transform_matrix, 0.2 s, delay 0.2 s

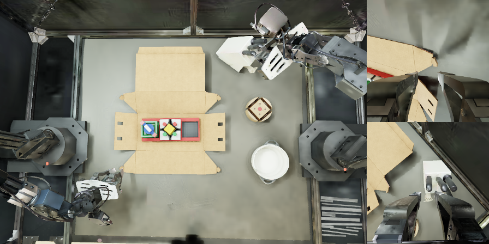R 269 -190 206, 35 36 -86, 76 -65 4, 22. L -84 250 53, 37 -31 -87, -2 94 -35, 27. Camera 4 4 860, 10 3 -99, 2 -100 -3
right matrix: 0.543 0.761 0.354 0.269 0.670 -0.647 0.363 -0.190 0.506 0.040 -0.862 0.206; gripper: 0.022
left matrix: -0.929 -0.022 0.369 -0.084 -0.147 0.938 -0.314 0.250 -0.339 -0.346 -0.875 0.053; gripper: 0.027

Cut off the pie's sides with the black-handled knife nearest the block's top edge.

right matrix: 0.544 0.761 0.354 0.270 0.676 -0.647 0.352 -0.190 0.497 0.048 -0.867 0.196; gripper: 0.021
left matrix: -0.930 -0.021 0.368 -0.084 -0.146 0.938 -0.314 0.250 -0.339 -0.345 -0.875 0.054; gripper: 0.028
